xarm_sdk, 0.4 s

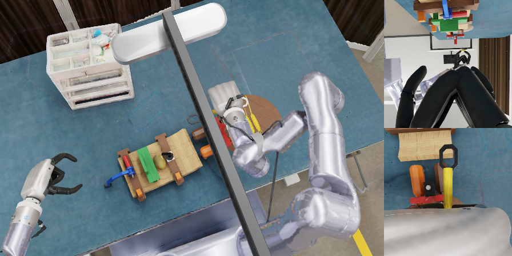R 394 -177 149, 3 23 -97, 100 -1 3, 12, tips -11 99 107, -31 108 138, -31 74 86, -43 74 67, -58 71 57. L 338 254 194, -5 -94 -34, 100 -7 3, 64, tips 25 85 130, 44 135 145, 34 77 77, 47 83 63, 62 81 51. Camera -24 59 1262, 33 -12 -94, -35 -94 0
right.set_servo_cartesian([394.3, -177.1, 149.2, 178.3, -13.4, 89.8])
right.set_gripper_position(107)
right.move_thumb(-11.3, 99.2, 106.8)
right.move_index(-30.6, 107.7, 138.0)
right.move_middle(-31.2, 74.1, 86.2)
right.move_ring(-42.6, 74.2, 67.1)
right.move_little(-58.4, 71.2, 57.1)
left.set_servo_cartesian([338.2, 253.8, 194.3, 174.7, 70.2, 81.2])
left.set_gripper_position(581)
left.move_thumb(25.3, 85.4, 130.0)
left.move_index(44.5, 135.3, 145.3)
left.move_middle(33.7, 76.9, 77.0)
left.move_ring(46.7, 83.5, 62.6)
left.move_little(61.6, 80.7, 51.3)

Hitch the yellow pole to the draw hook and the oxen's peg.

right.set_servo_cartesian([374.4, -124.9, 147.2, 181.7, -9.6, 90.9])
right.set_gripper_position(0)
right.move_thumb(-11.5, 99.0, 107.5)
right.move_index(-30.6, 108.2, 138.2)
right.move_middle(-31.2, 74.1, 86.0)
left.set_servo_cartesian([338.2, 254.0, 194.0, 174.7, 70.1, 81.2])
left.set_gripper_position(609)
left.move_thumb(25.1, 86.1, 129.3)
left.move_index(44.5, 134.5, 145.2)
